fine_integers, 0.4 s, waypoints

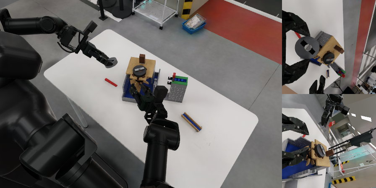R 455 -80 174, 44 87 -23, 76 -50 -43, 44. L 475 121 182, 45 -57 -69, -43 -81 39, 74. Camera 17 -490 976, 42 37 -83, 65 -76 -1
45533,-7957,17413,-18474,-6195,-11019,4384,47515,12144,18162,24455,-4152,7900,7380

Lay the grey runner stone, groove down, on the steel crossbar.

44463,-7847,19371,-17925,-4442,-9897,5138,44948,9279,22005,22757,-3391,7893,3247
